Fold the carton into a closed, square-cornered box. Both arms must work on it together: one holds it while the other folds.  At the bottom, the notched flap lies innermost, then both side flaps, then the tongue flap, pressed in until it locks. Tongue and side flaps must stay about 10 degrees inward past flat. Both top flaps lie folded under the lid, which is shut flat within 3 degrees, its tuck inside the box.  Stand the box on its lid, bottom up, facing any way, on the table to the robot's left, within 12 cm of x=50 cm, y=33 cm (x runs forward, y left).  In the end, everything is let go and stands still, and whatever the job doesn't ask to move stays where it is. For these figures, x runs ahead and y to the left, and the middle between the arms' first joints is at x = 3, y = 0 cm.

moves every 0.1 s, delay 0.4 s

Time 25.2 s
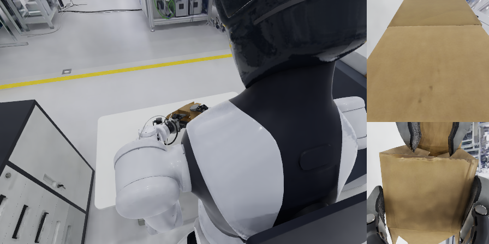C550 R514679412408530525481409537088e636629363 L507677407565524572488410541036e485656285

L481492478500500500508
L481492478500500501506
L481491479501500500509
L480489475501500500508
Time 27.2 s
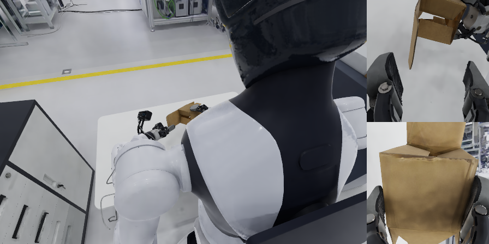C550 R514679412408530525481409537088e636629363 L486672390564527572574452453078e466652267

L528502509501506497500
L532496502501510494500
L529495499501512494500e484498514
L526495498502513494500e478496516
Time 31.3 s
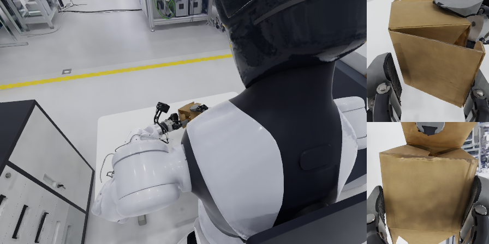C550 R514679412408530525481409537088e636629363 L504677408579516560561460431080e448647292

L495470506
L494457513
L497453517
L502459515
L509477507
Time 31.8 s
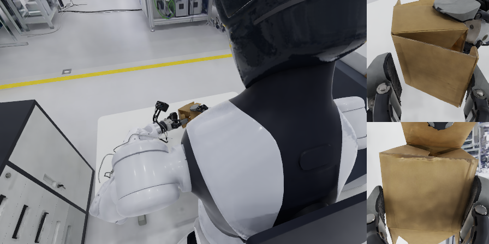C550 R514679412408530525481409537088e636629363 L503674408578517560561459432080e446646292

L512490502
L513499498
L512498498
L508498499
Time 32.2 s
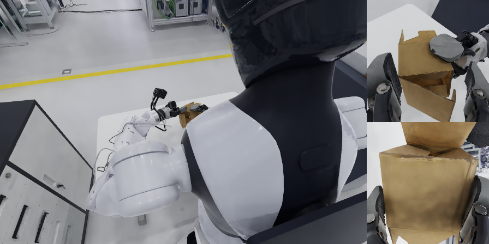C550 R514679412408530525481409537088e636629363 L502659414578517560561460432080e443644295

L506502497
L504505496
L504504496
L503503497
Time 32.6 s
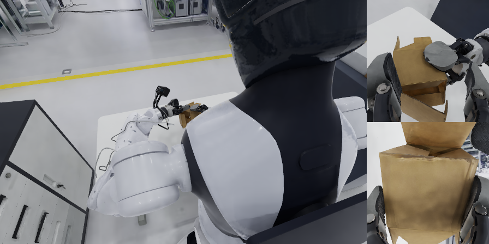C550 R514679412408530525481409537088e636629363 L505658414578517560561460432080e444644296

L503504497
L503503498
L503502498
L503501498
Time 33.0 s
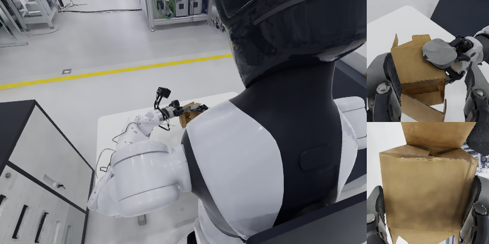C550 R514679412408530525481409537088e636629363 L506659413578517560561460432080e444644295

L503501498
L503501498
L503501499
L502501499
L502501499
hold
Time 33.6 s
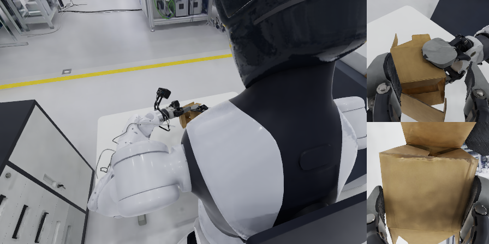C550 R514679412408530525481409537088e636629363 L506659413578516560561460432080e445644295

hold
hold
hold
hold
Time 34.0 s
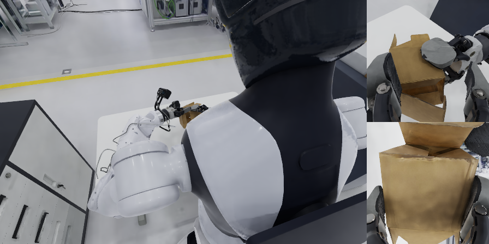C550 R514679412408530525481409537088e636629363 L506660413578516560561460432080e445644295

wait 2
L501501503
L503502505
L503502507
L502502507499500501500
L501502506
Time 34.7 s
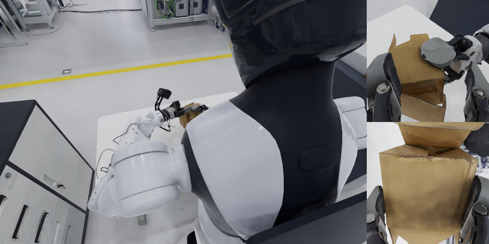C550 R514679412408530525481409537088e636629363 L507660413578516560561460431080e445645295

L501503504
L500504502
L500503501
L499502501
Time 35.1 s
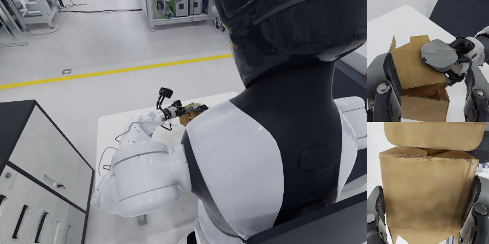C550 R514679412408530525481409537088e636628363 L508660414579517559561460431080e446645297

L499502501
L499502501
L499502500
hold
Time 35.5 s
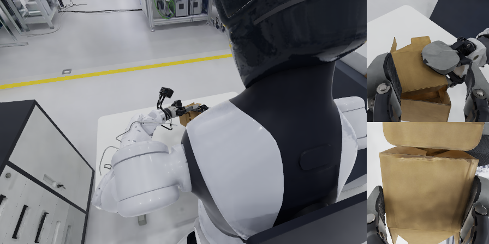C550 R514680412408530525481409537088e636628363 L509661415579517560561460431080e446645298

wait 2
L497497500
L495493499
L486491487
R502501502 L479490477
R503503502 L484491480
R502504501 L497502483
R502504500 L504515480
R502503500 L505521480
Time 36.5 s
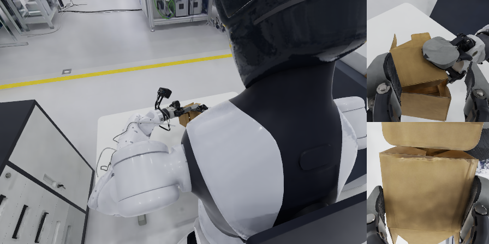C550 R513678412408529525481409537088e636629363 L505660412578518559561459432080e444644295

R501502499 L510520482
L514521484
L512513490
L508501497
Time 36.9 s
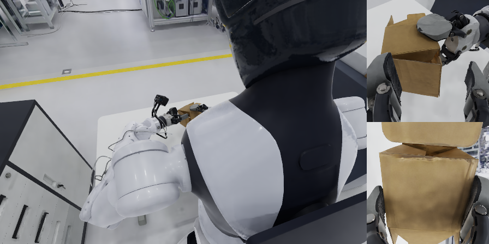C550 R514679412408529525481409537088e636629363 L503665403578519559561460432080e442644287

L507492502
L509492503
L509493503
L509494504
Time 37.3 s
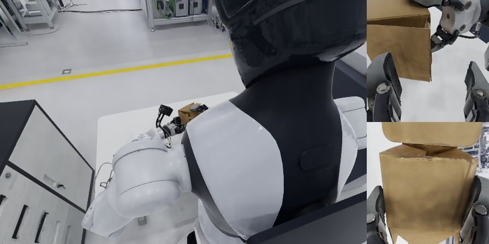C550 R514679412408530525481409537088e636629363 L508674398578519559561459432080e445645282

L509493505
L508493505
L506494505
L505495506
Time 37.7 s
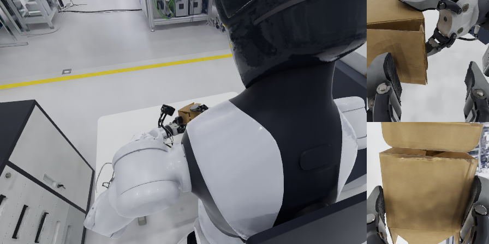C550 R514679412408530525481409537088e636629363 L510674398578519559561459432080e446646283

L504496506
L502496505
L501495503
R499499499 L491495501500497500500
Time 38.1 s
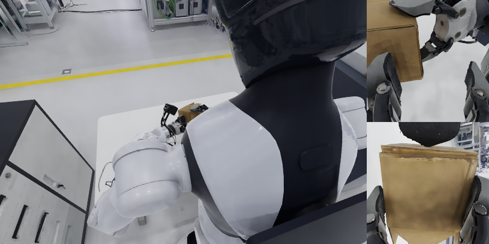C550 R514679412408530525481409537088e636629363 L513673399578518559561459432080e447647284

R499499499 L484496500500495501500
L481496500500494502500
L485494500501495502500
L488493500501496501500
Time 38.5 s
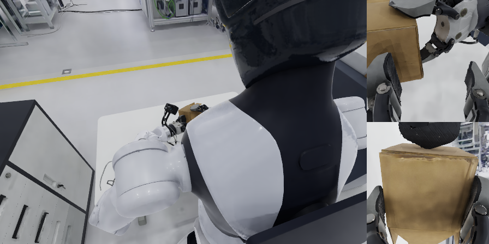C550 R514680412408530526481409537088e636628362 L514674400578519560561459432080e448647284

L490494500501497500500
L492494500501498500500
L492494501501498501500
L491494501501497501500
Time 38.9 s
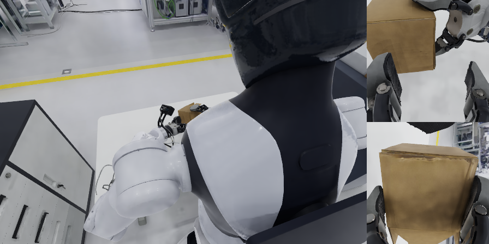C550 R514679412408530525481409537088e636629363 L508674399573522565567460438080e446646281

L491495501501497500500
L495495501
L498493502
L499493502
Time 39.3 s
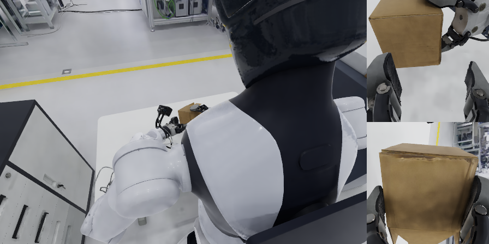C550 R514679412408530525481409537088e636629363 L504674399571524567570461440080e445645279

L499494502
L498494502
L498494502
L499495501
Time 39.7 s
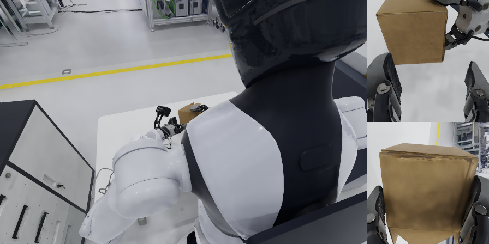C550 R514679412408530525481409537088e636629363 L503675398569524568571461441080e445645277

L500497501
hold
hold
hold
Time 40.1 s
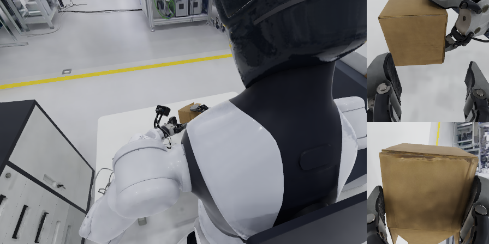C550 R514679412408530525481409537088e636629363 L503674399569524568571461441080e445645277

R499500501497505501490 L487498492500499501488
R498500503494509503490 L474497485500497501488
R497499500493508504490 L473498484500497501492
R497500500493508503490 L478500487500494499486
R497499501493508503490 L479501490500491499488
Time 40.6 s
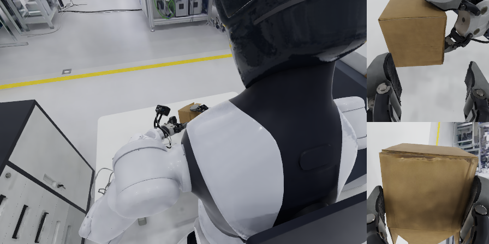C550 R514679412408530526482409538088e636629362 L502673398569523569571462441078e444645276

R496499499494507504490 L481503491499491499492
R496499501493509504490 L486504497499489499486
R496500501491511504490 L490507501499486498487
R496499499494507503490 L497505501500491498492
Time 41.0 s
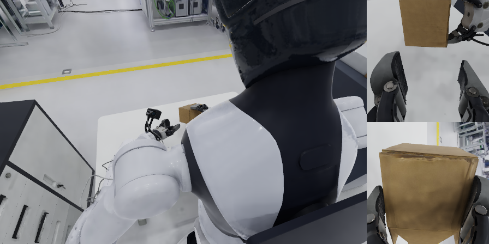C550 R514679414411529536491413548088e635631360 L491672393564523574575462447061e441641269

R497500499494506503490 L499504501500492498487
R498500502493508504490 L497505504500490498488
R496499500494508504490 L500506503500490497492
R496499499494508503490 L499505503500490498486
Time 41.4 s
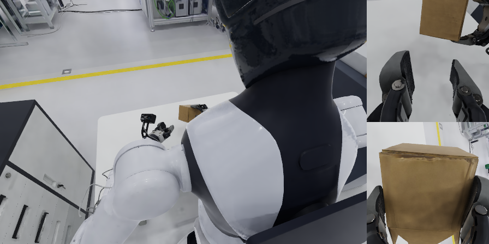C550 R513679415415529545502418557088e634634358 L485674392551523583582460460045e443641263

R496499500493508503490 L499506503500490498487
R496499501493508504490 L499506503500490497492
R497499500496504503490 L501505502500494498500
R498500498480508514490 L501504500494495481494
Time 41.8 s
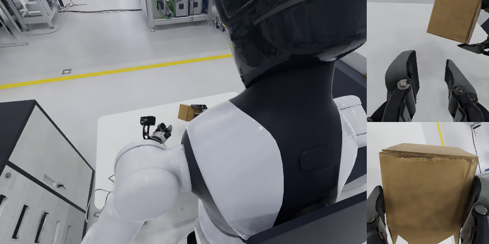C550 R513680417420529552512423562088e633636357 L484676394540522589586458472031e448643260

R499499498463514527490 L500502500488492464494
R499500498457516531490 L500502499486491458491
R500502499457516531490 L500501499486491457495
R500501499457517531490e488522466 L499500500487490457494
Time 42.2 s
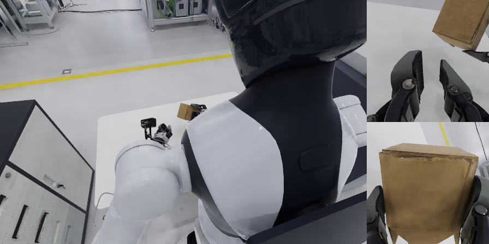C550 R512679417423530556525432569088e631639354 L483678395531520593585450482020e454645259

R500501498457517531490e485522463 L499501500487490458500
R500502498456517532490 L500502499486491458492
R501502499456517532490 L500502499486491457495
R501501499457517532490 L500501500493495475500e523504502
